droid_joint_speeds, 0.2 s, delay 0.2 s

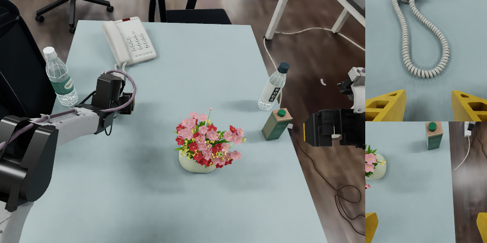R joints -14 77 98 -84 -5 -10, 275 -362 323, 47 -2 -88, -4 -100 0, 94. L joints -20 141 100 5 -8 -12, 612 111 42, 80 -13 -58, -11 -99 7, 40. Camera 5 -8 737, 59 -10 -81, -6 -100 7

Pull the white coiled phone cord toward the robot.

[0.00, 0.00, 0.00, 0.00, 0.00, 0.00, 0.00, 0.00, 0.01, -0.02, 0.03, -0.02, 0.05, 0.58]
